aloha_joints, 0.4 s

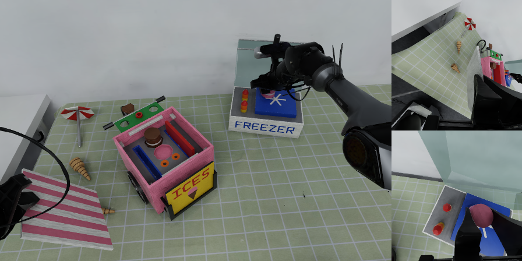R joints 12 139 -128 -3 47 2, 611 -189 109, 56 11 -82, 18 -98 -1, 40. L joints 15 38 -34 -17 49 -29, 206 305 226, 69 -3 -72, 51 -68 53, 5. Camera 17 9 606, 66 3 -75, 0 -100 -5
[0.268, 0.660, -0.596, -0.289, 0.848, -0.499, 0.05, 0.206, 2.434, -2.241, -0.045, 0.827, 0.030, 0.40]

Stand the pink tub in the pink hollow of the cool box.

[0.268, 0.660, -0.596, -0.289, 0.848, -0.499, 0.00, 0.327, 2.262, -2.149, -0.119, 0.890, 0.117, 0.35]
